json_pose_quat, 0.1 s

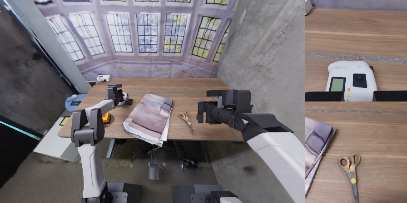R 329 -246 216, 72 0 -69, 2 -100 2, 74. L 633 313 55, 87 8 -48, 10 -99 1, 5. Camera 58 16 640, 68 3 -73, 2 -100 -2
{"right": {"position": [0.329, -0.246, 0.216], "rotation": [0.005, 0.919, 0.014, 0.393], "gripper": 0.074}, "left": {"position": [0.633, 0.313, 0.055], "rotation": [0.022, -0.859, -0.045, -0.509], "gripper": 0.005}}

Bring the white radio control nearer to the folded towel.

{"left": {"position": [0.633, 0.314, 0.087], "rotation": [0.028, -0.850, -0.047, -0.524], "gripper": 0.000}}
